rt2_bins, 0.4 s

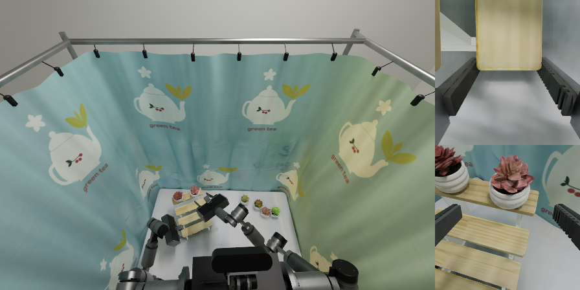R 459 138 251, 69 48 -54, 58 -82 1, 79. L 332 272 41, 12 -35 -93, -94 -35 1, 51. Camera -73 70 1250, 70 -3 -72, -5 -100 0

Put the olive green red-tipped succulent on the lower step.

0 134 116 134 129 127 127 33 128 128 128 128 128 128 143
